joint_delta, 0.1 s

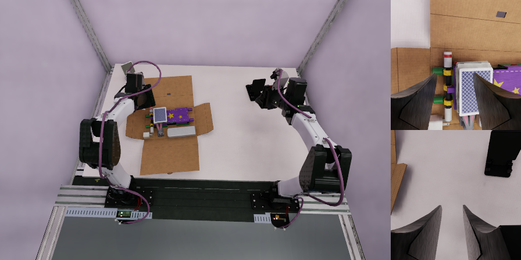R joints -2 83 58 -8 -26 -3, 409 -250 178, 78 41 -47, 36 -91 -19, 28. L joints -4 95 65 -18 0 -17, 424 271 102, 67 -3 -74, 16 -97 19, 50. Camera -187 29 930, 49 1 -87, 3 -100 0

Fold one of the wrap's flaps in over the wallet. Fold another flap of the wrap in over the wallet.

R526567488620416483491 L593497441620660569487
